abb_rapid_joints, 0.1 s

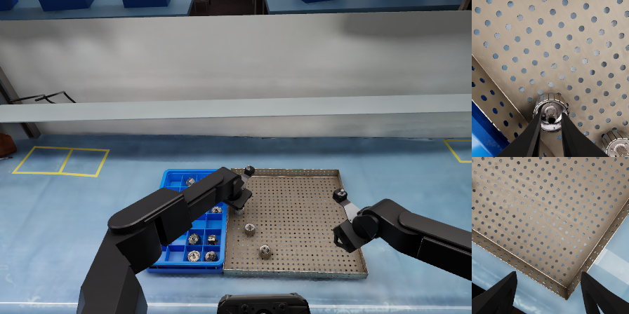R joints -67 61 84 -114 -77 -23 61, 414 -254 140, 29 16 -94, 50 -86 1, 60. L joints 67 -8 -83 47 71 1 -62, 604 31 41, 20 -17 -97, -61 -79 1, 19. Camera -20 20 843, 73 2 -68, 0 -100 -3
T_ROB_R: MoveAbsJ [-66.7,61.3,84.3,-113.7,-77.4,-22.9,60.7], vmax, fine, tool0;
T_ROB_R: g_MoveTo 59.6;
T_ROB_L: MoveAbsJ [66.9,-8.0,-83.4,46.9,71.5,1.4,-61.7], vmax, fine, tool0;
T_ROB_L: g_MoveTo 18.7;

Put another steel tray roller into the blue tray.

T_ROB_R: g_MoveTo 60.3;
T_ROB_L: MoveAbsJ [67.8,-8.5,-82.9,48.6,71.7,2.2,-62.8], vmax, fine, tool0;
T_ROB_L: g_MoveTo 19.9;
